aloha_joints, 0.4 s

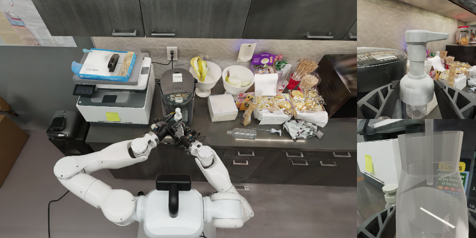R joints -82 -64 65 -120 28 33 5, 487 16 141, 74 64 -18, 65 -76 -1, 54. L joints -2 -26 9 -132 -84 -7 26, 457 -1 299, 73 -68 1, -68 -73 1, 41. Camera -174 -25 1209, 57 2 -82, 2 -100 -1
[-0.028, -0.452, 0.165, -2.310, -1.469, -0.124, 0.446, 0.47, -1.438, -1.120, 1.138, -2.092, 0.496, 0.576, 0.082, 0.62]

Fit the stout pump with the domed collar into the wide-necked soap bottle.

[0.030, -0.469, 0.217, -2.286, -1.389, -0.180, 0.453, 0.32, -1.438, -1.120, 1.138, -2.092, 0.496, 0.576, 0.082, 0.33]
